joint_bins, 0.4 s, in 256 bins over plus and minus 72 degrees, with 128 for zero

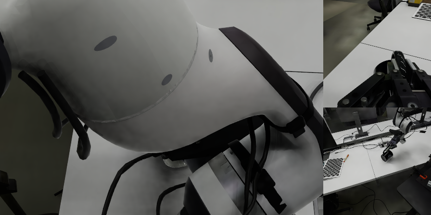R joints -14 49 -3 -106 64 98 24, 517 80 117, -9 93 -34, 100 9 -2, 16. Camera 368 -336 806, 15 52 -84, 96 -27 0

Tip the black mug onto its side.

128 128 128 128 128 128 128 164
